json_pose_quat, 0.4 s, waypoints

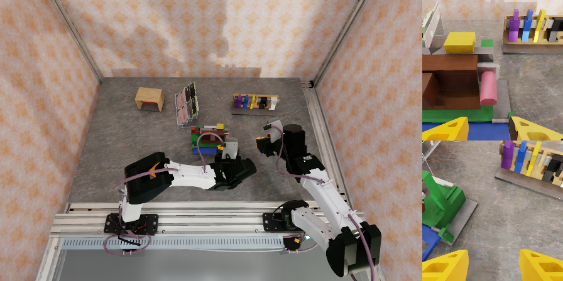R 287 -213 178, 74 32 -59, 39 -92 0, 41. L 270 -68 130, 94 -3 -34, -3 -100 -1, 32. Camera -164 10 953, 49 -1 -87, -1 -100 1
{"right": {"position": [0.287, -0.213, 0.178], "rotation": [0.092, -0.873, -0.178, -0.445], "gripper": 0.041}, "left": {"position": [0.270, -0.068, 0.130], "rotation": [0.006, 0.820, -0.013, 0.573], "gripper": 0.032}}

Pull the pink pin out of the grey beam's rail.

{"right": {"rotation": [0.090, -0.872, -0.175, -0.447], "gripper": 0.040}, "left": {"position": [0.289, -0.074, 0.133], "rotation": [0.027, 0.823, -0.011, 0.568]}}
